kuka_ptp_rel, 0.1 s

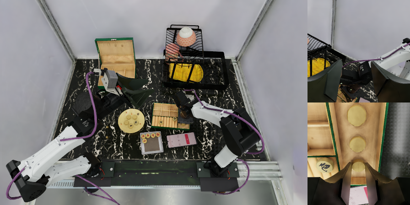R joints 33 93 52 -33 12 38, 253 -158 22, 33 -4 -94, -11 -99 0, 25. L joints -46 54 55 18 13 -17, 203 25 443, 48 -81 32, -88 -44 20, 52. Camera -163 -6 950, 51 1 -86, 0 -100 -1

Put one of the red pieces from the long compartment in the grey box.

R: PTP_REL {A1 -0.07, A2 -1.02, A3 2.29, A4 -3.84, A5 -0.04, A6 -0.07}
R: GRIP(15.9)
L: PTP_REL {A1 -0.03, A2 -0.54, A3 -3.30, A4 2.97, A5 -0.03, A6 0.01}
L: GRIP(72.4)
